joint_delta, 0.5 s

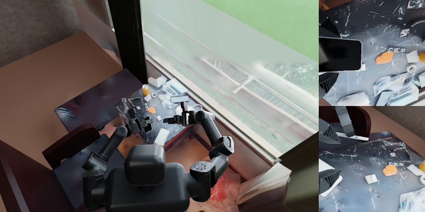R joints -46 -39 40 -70 -95 64 3, 534 -138 139, 27 73 -63, 18 -68 -71, 52. L joints -35 20 -41 -86 102 33 55, 546 8 106, 49 -36 -80, 14 -87 47, 71. Camera -170 -42 1420, 55 -3 -83, -7 -100 0

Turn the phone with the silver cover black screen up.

R455531579408664464316499 L354378374719403562605483
